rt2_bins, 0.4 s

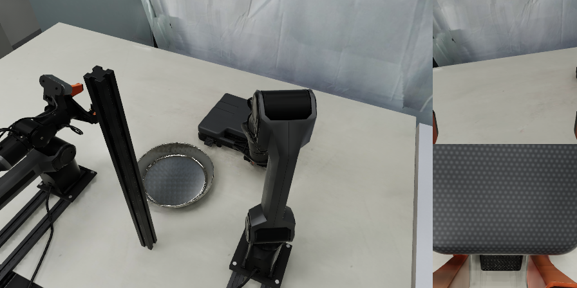R 274 -200 24, 29 -4 -95, -7 -100 2, 39. L 164 276 209, 97 -15 -18, -16 -98 -7, 100. Camera -360 -310 797, 62 25 -74, 39 -92 2

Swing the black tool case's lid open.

0 128 128 128 128 128 128 159 128 128 128 128 128 128 0
